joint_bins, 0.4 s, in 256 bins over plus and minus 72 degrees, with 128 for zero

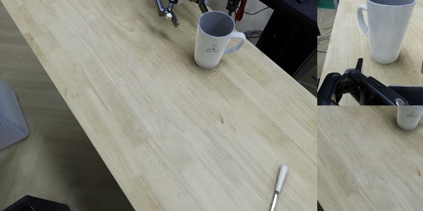R joints -47 59 -10 -96 52 89 14, 393 -241 60, 24 91 -34, 97 -25 1, 88. Camera 791 70 535, -30 -34 -89, -75 66 0

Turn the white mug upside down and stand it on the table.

130 128 131 123 130 134 127 254
